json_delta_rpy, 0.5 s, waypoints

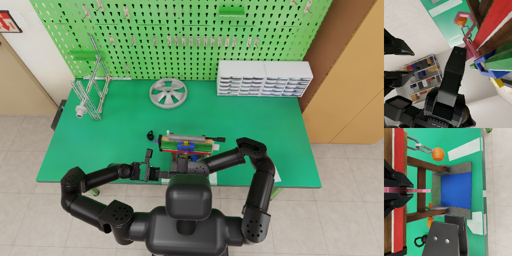R 407 33 241, 57 -2 -82, 4 100 0, 11. L 308 82 228, -3 -100 -5, -36 -4 93, 29. Camera -151 -29 1428, 54 2 -84, 4 -100 0

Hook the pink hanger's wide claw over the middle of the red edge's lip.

{"right": {"position": {"x": 10.5, "y": -0.2, "z": -2.1}, "rotation": {"roll": 0.0, "pitch": 0.0, "yaw": 0.1}, "grip": 0.00}, "left": {"position": {"x": -0.2, "y": -0.2, "z": 0.1}, "grip": 0.27}}
